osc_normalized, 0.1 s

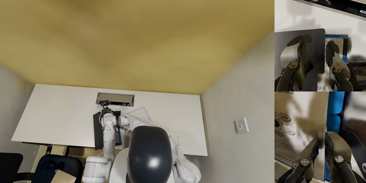R 326 236 36, -1 40 -92, 27 -88 -39, 8. L 438 319 163, 59 28 -76, 29 -95 -12, 20. Camera 75 31 1362, 43 3 -90, 7 -100 0

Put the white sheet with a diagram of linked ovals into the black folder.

[0.001, 0.000, 0.003, 0.000, 0.000, 0.000, 0.97, 0.000, 0.000, 0.000, 0.000, 0.000, 0.000, 0.72]
